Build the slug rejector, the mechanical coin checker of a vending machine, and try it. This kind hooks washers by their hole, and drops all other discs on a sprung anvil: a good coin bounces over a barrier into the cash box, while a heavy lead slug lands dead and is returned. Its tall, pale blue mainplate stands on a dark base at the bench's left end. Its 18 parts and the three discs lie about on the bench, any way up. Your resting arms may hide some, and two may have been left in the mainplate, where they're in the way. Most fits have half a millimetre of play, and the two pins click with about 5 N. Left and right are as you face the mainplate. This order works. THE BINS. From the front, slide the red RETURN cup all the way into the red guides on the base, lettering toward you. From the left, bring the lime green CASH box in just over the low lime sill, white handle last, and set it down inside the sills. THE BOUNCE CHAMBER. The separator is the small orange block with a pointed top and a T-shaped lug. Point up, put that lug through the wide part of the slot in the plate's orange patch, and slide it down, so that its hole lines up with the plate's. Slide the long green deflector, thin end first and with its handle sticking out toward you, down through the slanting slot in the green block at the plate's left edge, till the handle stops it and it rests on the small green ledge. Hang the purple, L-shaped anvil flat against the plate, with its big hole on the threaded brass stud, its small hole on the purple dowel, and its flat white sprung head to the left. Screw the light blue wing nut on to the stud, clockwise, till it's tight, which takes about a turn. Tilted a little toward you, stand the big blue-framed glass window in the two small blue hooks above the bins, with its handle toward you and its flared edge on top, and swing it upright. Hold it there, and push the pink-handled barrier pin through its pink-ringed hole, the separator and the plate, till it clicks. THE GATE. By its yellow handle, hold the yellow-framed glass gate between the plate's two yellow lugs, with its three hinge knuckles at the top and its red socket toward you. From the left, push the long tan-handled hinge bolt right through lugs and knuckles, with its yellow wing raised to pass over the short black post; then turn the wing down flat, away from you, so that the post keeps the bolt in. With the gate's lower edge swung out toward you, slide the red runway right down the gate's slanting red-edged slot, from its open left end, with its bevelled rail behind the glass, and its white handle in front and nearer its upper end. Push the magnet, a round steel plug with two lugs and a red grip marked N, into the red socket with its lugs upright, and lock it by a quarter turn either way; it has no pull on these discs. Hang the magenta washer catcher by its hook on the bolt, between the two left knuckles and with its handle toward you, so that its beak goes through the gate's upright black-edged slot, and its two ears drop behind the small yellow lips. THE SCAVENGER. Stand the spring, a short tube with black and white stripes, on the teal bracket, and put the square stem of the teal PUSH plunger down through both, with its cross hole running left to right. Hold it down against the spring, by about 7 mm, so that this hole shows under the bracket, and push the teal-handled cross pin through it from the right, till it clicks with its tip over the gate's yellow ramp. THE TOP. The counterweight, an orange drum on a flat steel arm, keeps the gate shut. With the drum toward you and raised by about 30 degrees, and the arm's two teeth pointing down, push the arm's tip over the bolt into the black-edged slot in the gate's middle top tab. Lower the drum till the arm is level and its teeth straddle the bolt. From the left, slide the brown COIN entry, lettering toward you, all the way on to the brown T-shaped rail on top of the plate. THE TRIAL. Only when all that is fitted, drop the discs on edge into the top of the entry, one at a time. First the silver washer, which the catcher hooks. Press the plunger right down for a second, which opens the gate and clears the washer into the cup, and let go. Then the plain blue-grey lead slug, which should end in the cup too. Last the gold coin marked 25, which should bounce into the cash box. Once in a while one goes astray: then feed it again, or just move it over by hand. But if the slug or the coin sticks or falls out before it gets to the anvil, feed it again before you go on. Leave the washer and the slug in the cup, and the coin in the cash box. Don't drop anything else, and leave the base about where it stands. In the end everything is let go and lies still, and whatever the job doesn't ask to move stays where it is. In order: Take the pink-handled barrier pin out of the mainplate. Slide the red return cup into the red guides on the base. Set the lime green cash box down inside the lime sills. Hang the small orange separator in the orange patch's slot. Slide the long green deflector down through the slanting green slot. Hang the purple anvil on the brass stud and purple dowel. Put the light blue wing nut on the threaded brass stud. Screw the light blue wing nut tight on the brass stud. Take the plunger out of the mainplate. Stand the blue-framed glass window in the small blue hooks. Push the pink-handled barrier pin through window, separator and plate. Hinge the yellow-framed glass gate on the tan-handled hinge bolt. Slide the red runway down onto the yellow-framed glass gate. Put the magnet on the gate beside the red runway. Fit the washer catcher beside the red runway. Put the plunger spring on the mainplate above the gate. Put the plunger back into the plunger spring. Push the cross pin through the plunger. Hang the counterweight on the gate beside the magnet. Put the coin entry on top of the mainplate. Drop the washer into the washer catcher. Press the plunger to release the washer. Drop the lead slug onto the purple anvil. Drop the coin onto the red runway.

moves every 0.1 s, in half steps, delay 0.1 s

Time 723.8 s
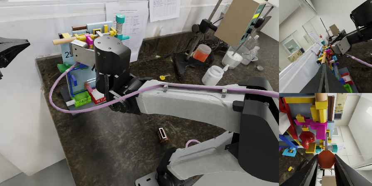C548 R488572361484503599498400503030 L446564332578486562560548436000

R498504499505504504490
R498504499503504504490
R497504501503504504490
R493492501506500507490
R487478500507496512490
R488482501507496510523
R493486501506498507523
